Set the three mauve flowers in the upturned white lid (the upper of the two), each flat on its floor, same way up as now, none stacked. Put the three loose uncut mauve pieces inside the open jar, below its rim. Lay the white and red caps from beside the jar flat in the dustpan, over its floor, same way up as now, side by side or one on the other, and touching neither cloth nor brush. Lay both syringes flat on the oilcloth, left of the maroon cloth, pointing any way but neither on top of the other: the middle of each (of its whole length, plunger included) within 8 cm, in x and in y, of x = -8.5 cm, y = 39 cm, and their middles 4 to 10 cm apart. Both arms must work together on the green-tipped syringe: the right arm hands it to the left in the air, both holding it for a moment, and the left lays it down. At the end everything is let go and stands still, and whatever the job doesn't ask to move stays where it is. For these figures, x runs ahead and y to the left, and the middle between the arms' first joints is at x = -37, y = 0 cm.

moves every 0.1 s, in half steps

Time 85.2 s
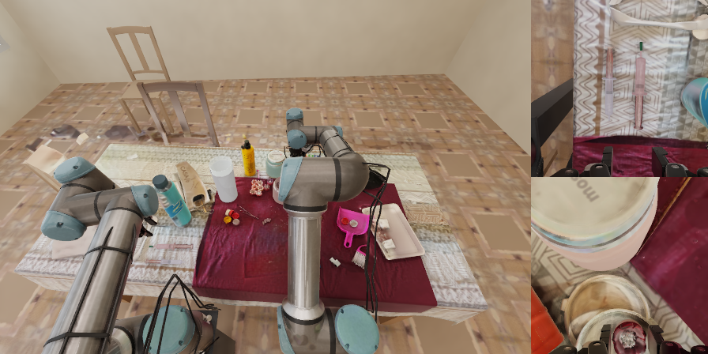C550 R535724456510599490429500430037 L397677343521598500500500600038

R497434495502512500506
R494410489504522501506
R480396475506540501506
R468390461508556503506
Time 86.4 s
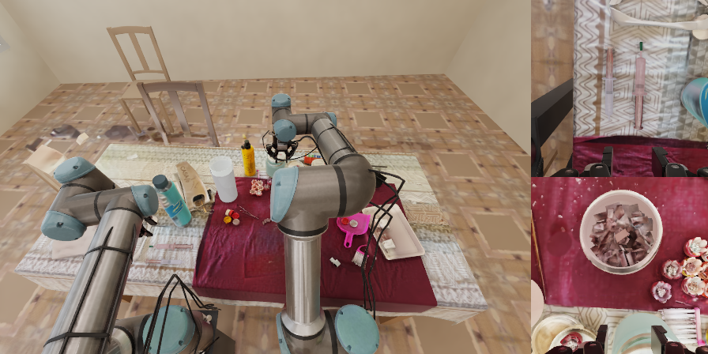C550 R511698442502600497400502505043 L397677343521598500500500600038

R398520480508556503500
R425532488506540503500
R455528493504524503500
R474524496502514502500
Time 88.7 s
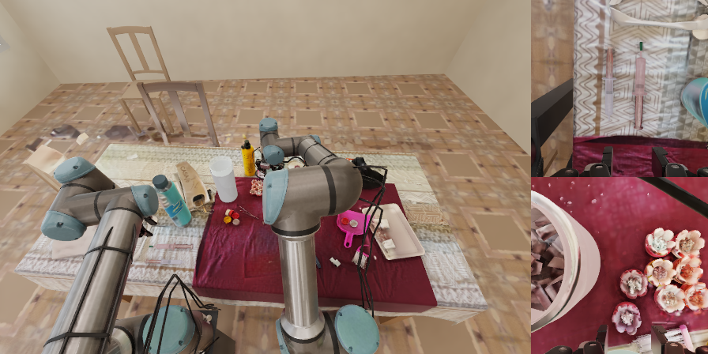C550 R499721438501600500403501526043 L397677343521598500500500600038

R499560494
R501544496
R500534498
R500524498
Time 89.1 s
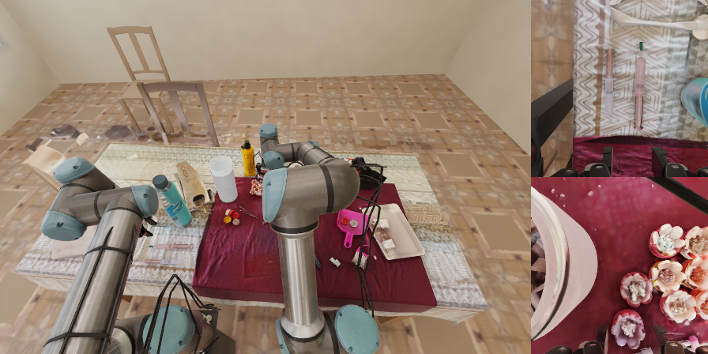C550 R499727437501600500403501526043 L397677343521598500500500600038

R500516498
R500510498
R500506498
R500504498500502500460
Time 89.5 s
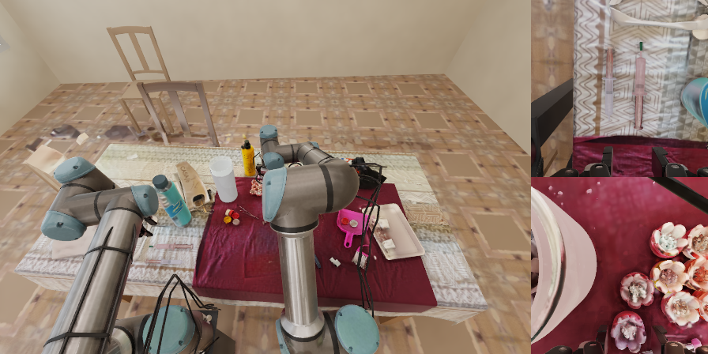C550 R499728437501600500403501526043 L397677343521598500500500600038

R500502498500502500460
R500502498500502500460
hold
R500500500500500500470
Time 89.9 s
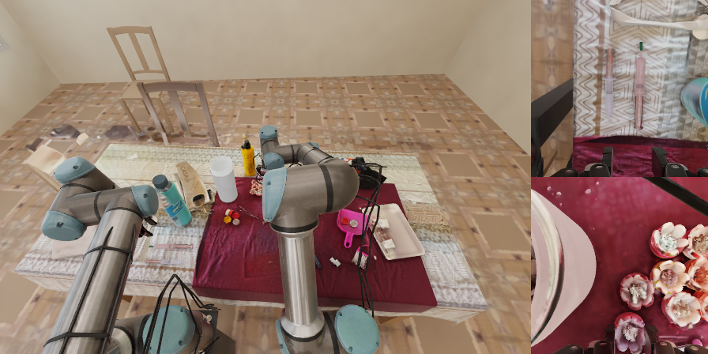C550 R499728437501600500404501527029 L397677343521598500500500600038

R500500500500500500471
R500500500500500500471
R500482500500500500471
R500464500
R502436498
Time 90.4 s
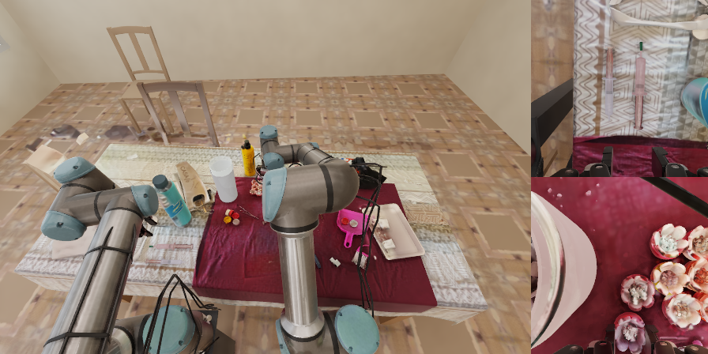C550 R499727437501600500404501527029 L397677343521598500500500600038

R506408501
R520394499
R537390498
R561396499
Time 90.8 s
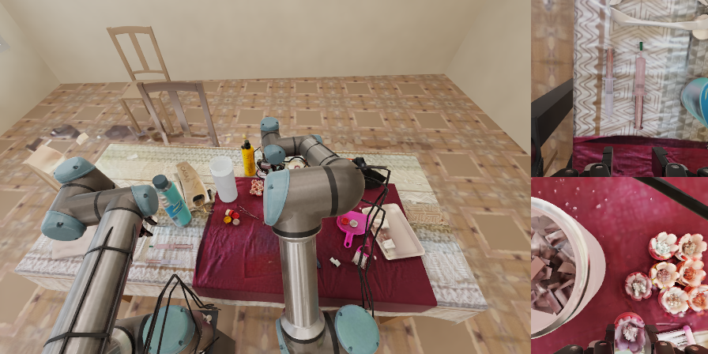C550 R501717436501600500404501527029 L397677343521598500500500600038

R582404505
R603420516
R617434528
R624456549
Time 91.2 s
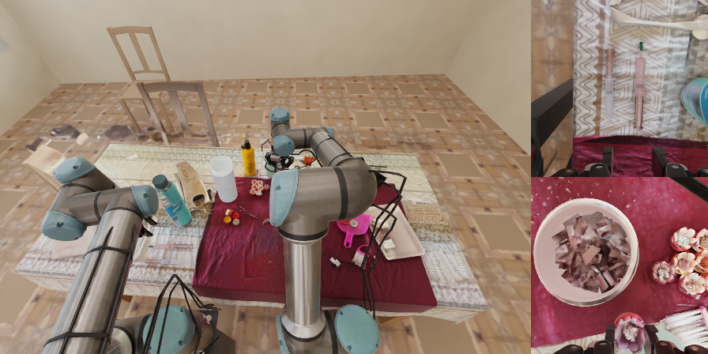C550 R512707438501600500404501527029 L397677343521598500500500600038

R625472566
R620492587
R613510605
R599530618
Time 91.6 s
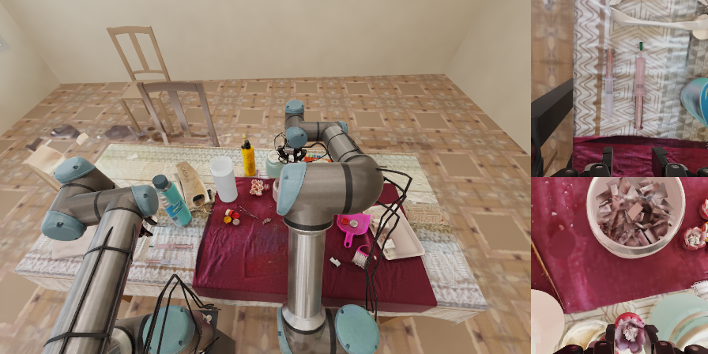C550 R526706447501600500404501527029 L397677343521598500500500600038

R585544629
R565560617
R547570604
R529576573
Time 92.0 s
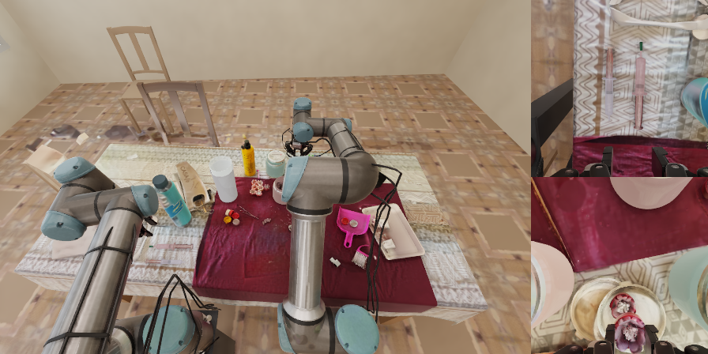C550 R535713461501600500404501527029 L397677343521598500500500600038

R517578547
R510568528
R506558515
R503544509
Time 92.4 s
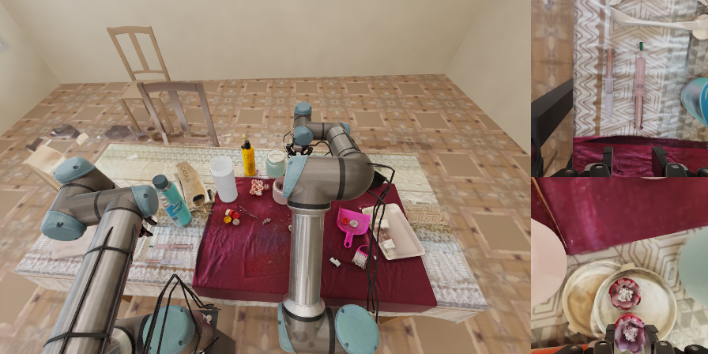C550 R536721466501600500404501527029 L397677343521598500500500600038

R501536504
R502524500
R502514500
R502508500
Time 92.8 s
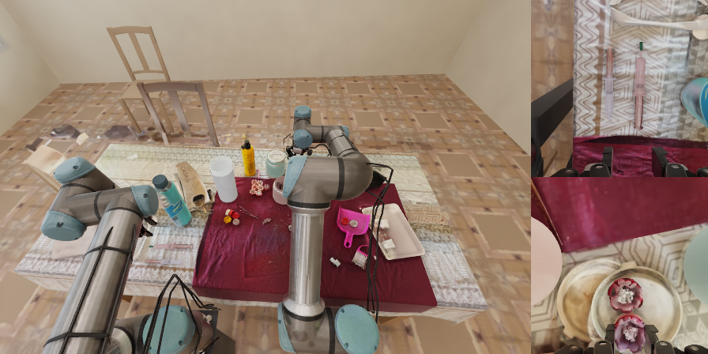C550 R536725466501600500404501527029 L397677343521598500500500600038

hold
R502502500500498500514
R502500500500500500508
R500500500500500500508
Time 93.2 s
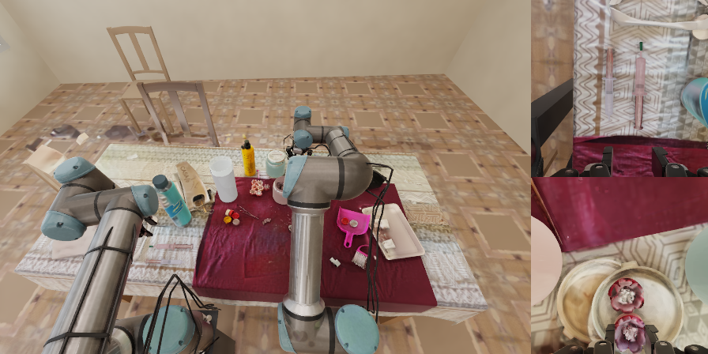C550 R536725466501600500404501527030 L397677343521598500500500600038

R500498500500500500508
R500498500500500500506
hold
hold
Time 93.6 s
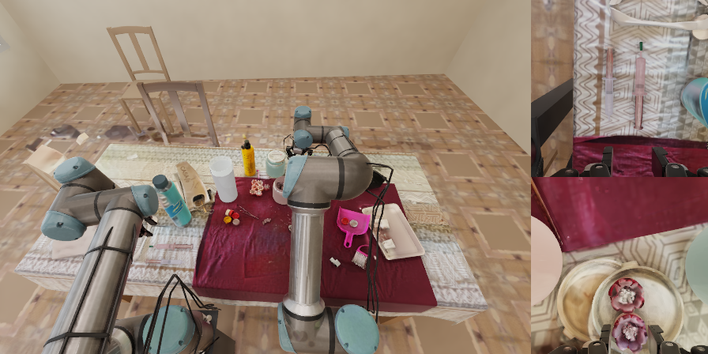C550 R536725466501600500404501527037 L397677343521598500500500600038

hold
R500480500
R500460502
R496426497500492500509
R493396493502482500509
R481378477502460500509
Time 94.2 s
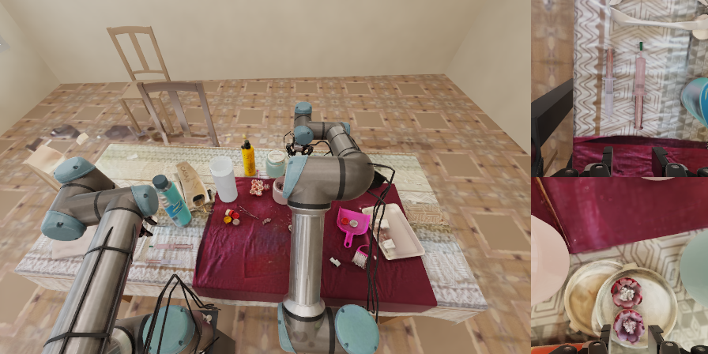C550 R536720466501600500403501525037 L397677343521598500500500600038

R470370461502440500509
R452376442500420500500
R438388428500406500500
R424408415500394500500
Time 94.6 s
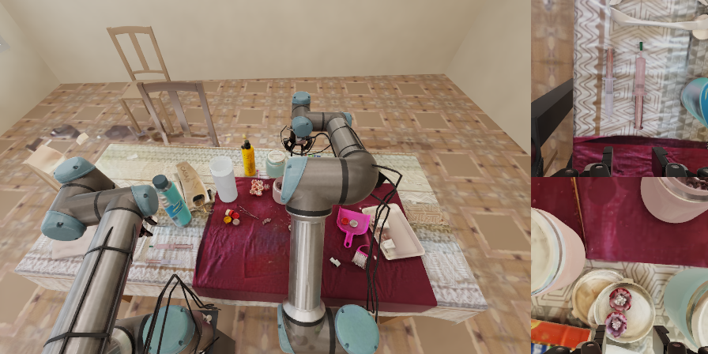C550 R531704460500600500400500494046 L397677343521598500500500600038

R413424408500386500500
R403440404500380500500
R398454401500378500500
R392468402500376500500
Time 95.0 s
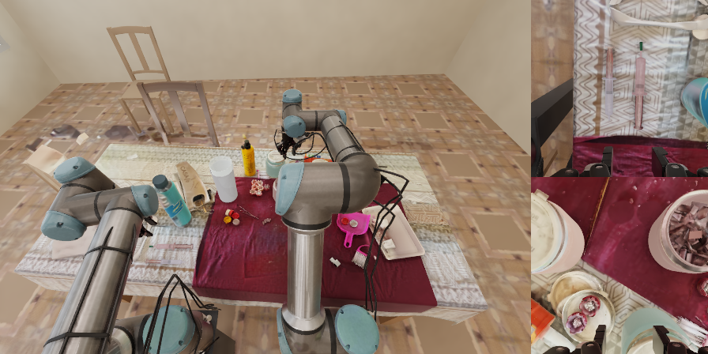C550 R522696450500600500412500453046 L397677343521598500500500600038

R387478404500376500500
R377490404500376500500
R367500403500376500500
R368518409500388500500
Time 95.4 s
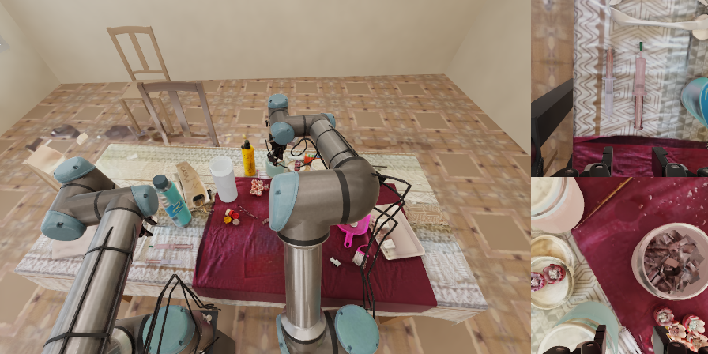C550 R506695437500600500452500412046 L397677343521598500500500600038

R373530418500400500500
R402544438500424500500
R430552457500446500500
R457540475502466500500
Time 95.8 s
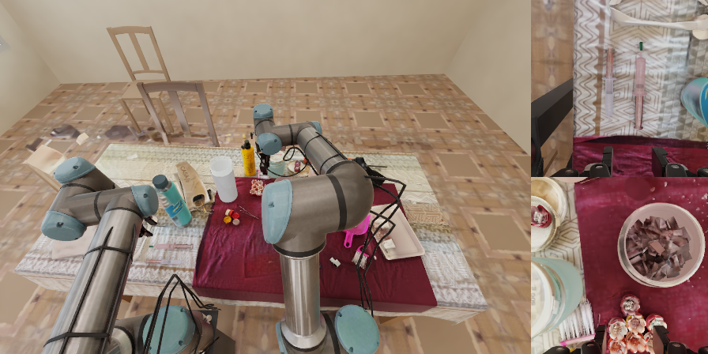C550 R494699429500600500485500401046 L397677343521598500500500600038

R476528486502482500500
R487518492500490500500
R492512497
R496506497
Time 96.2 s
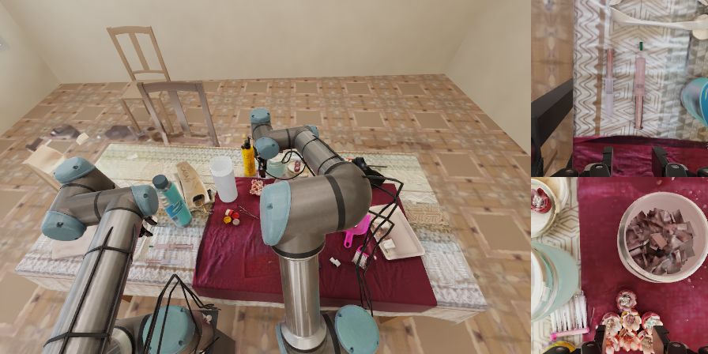C550 R492701428500600500491500400046 L397677343521598500500500600038

R498504500
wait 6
R502514500
R504530499
R508562499
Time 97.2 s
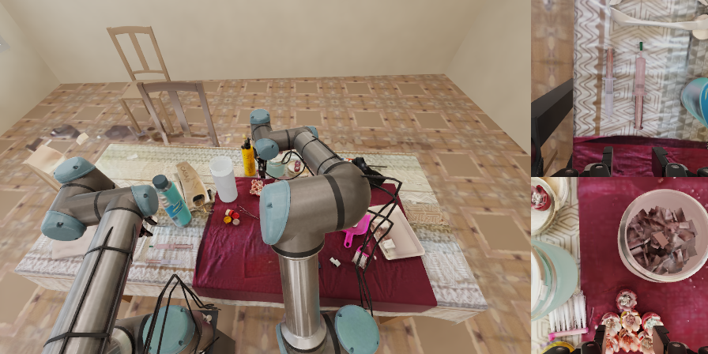C550 R491703428500600500491500400046 L397677343521598500500500600038

R512592498
R514608498
R516618498
R512606498
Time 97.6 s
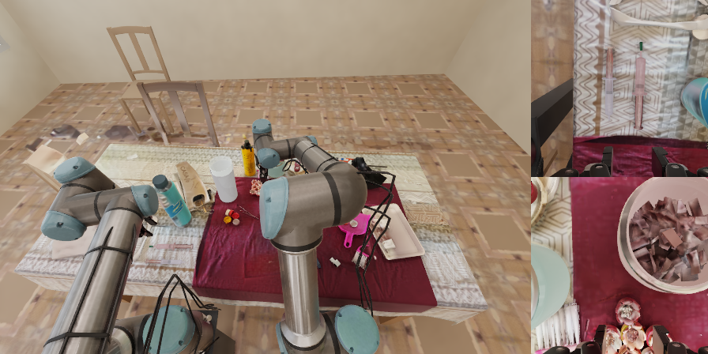C550 R493715428500600500491500400046 L397677343521598500500500600038

R510594498
R507574497
R504560499
R502544498
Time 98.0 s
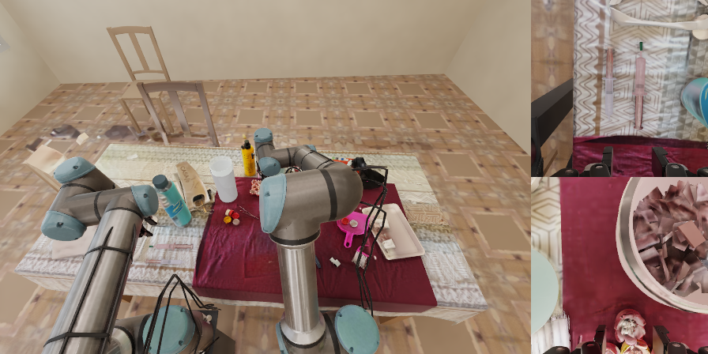C550 R494725427500600500491500400046 L397677343521598500500500600038

R502534498
R502522498
R502514498
R500508498
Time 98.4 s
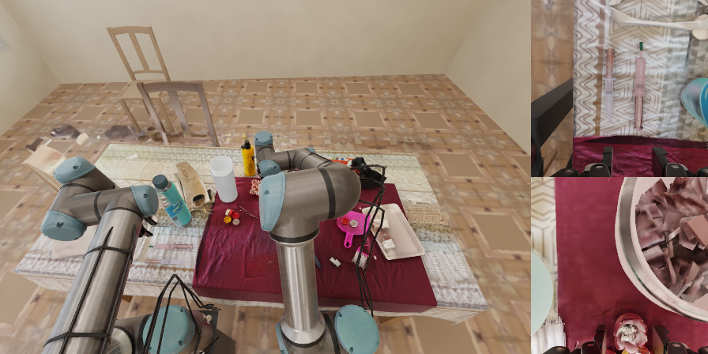C550 R494728427500600500491500400046 L397677343521598500500500600038

R500506498
R500502500500502500460
R500502500500502500460
R500500500500502500460
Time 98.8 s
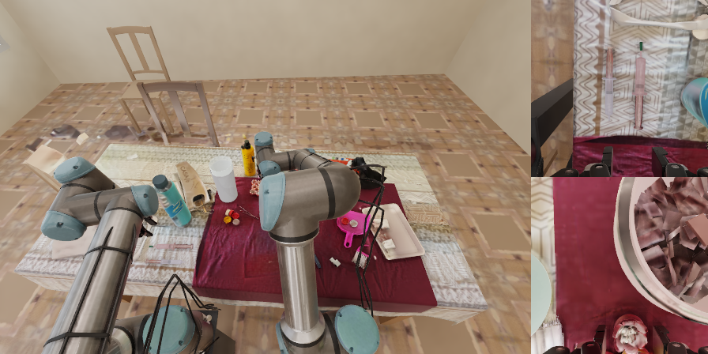C550 R494728427500600500491500400040 L397677343521598500500500600038

hold
R500498500500500500467
R500498500500500500471
R500498500500500500471
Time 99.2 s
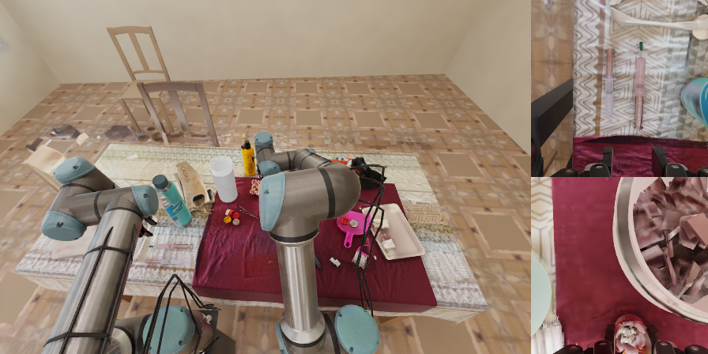C550 R494728427500600500490500400029 L397677343521598500500500600038

R500480500500500500471
R500462500
R504432503
R509404509
R523380522
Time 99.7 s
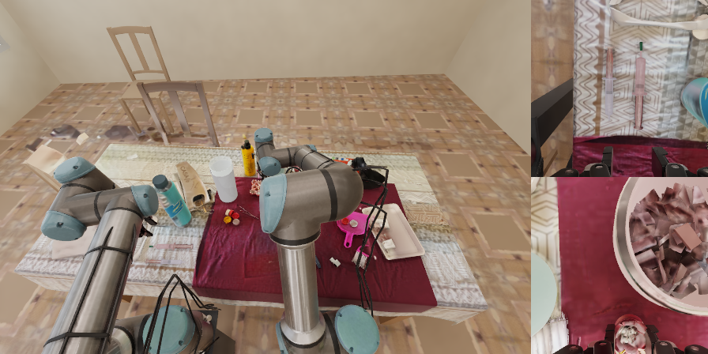C550 R494724427500600499490499400029 L397677343521598500500500600038

R537362534
R553358551502504500490
R567360563502508500490
R577374577502510500490
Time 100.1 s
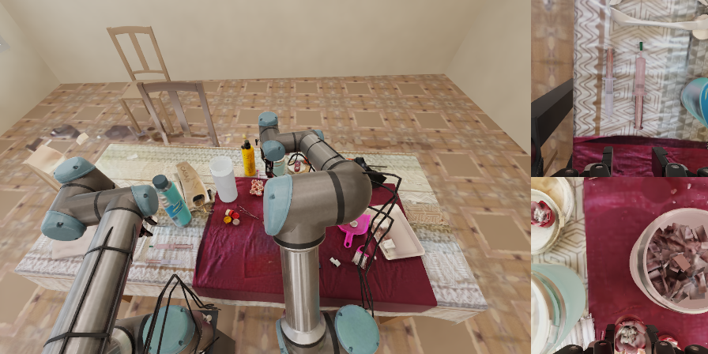C550 R500706433500600500489500401029 L397677343521598500500500600038

R586388586502512500490
R592410597502512500490
R595430606500510500490
R596458612500508500490
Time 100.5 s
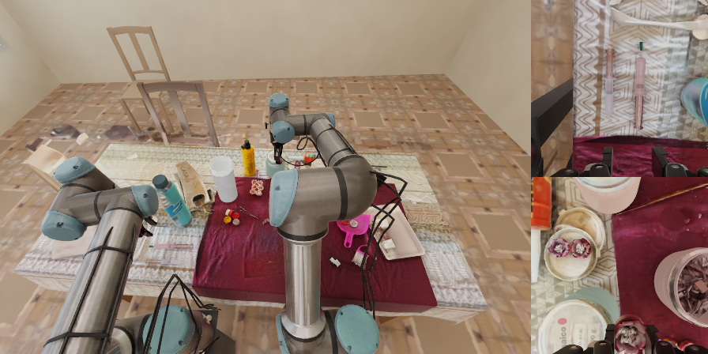C550 R511695444500600500484500401029 L397677343521598500500500600038

R597478616
R588504609
R581526602
R561542578
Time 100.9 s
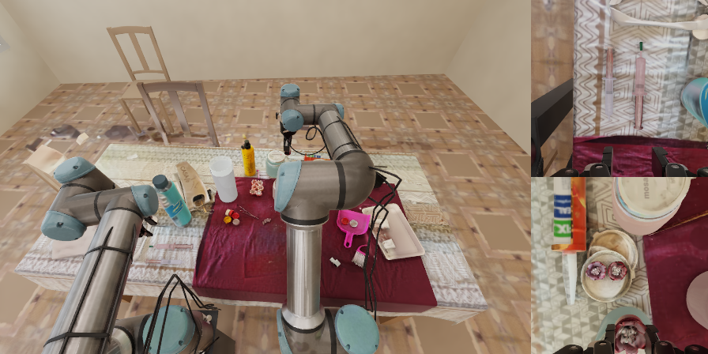C550 R521694457500600500482500402029 L397677343521598500500500600038

R542552557
R525542534
R513528520
R506516511
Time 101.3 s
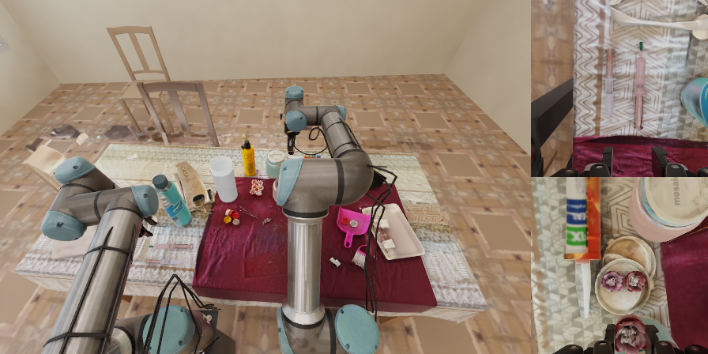C550 R525700462500600500482500402029 L397677343521598500500500600038

R503506507
R501502504
hold
hold
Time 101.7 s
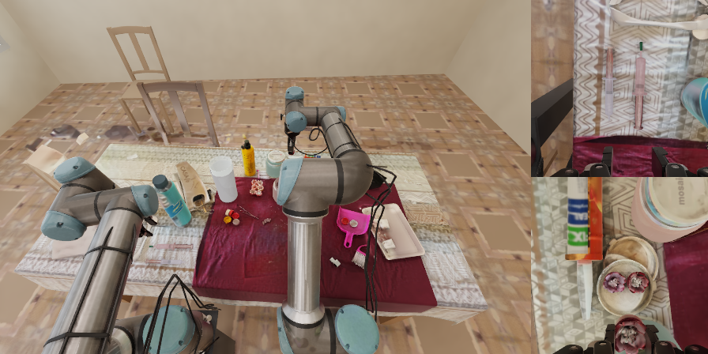C550 R526700463500600500482500402029 L397677343521598500500500600038

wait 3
R502518498
R504538499
R509578497
R513612496
R513622496
